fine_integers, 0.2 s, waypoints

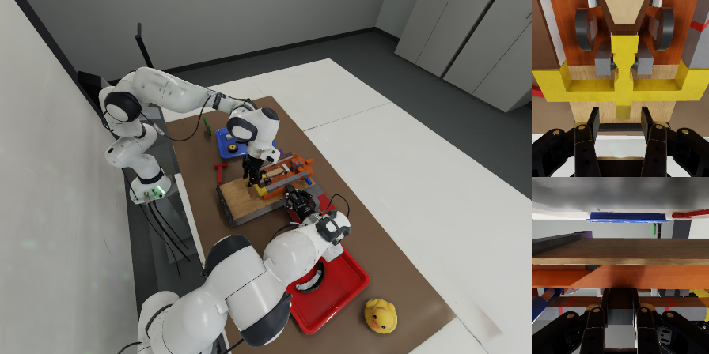R 587 -63 123, -2 100 0, -100 -2 -1, 25. L 420 33 167, -32 -1 -95, 2 -100 1, 50. Camera 245 -528 951, 26 55 -79, 90 -43 0
58668,-6291,12309,-12279,11949,12174,2540,42019,3305,16725,30909,254,-5144,4975

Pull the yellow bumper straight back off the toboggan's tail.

58556,-6153,11716,-12239,12098,12205,3,41915,2832,15705,30906,240,-5179,5047
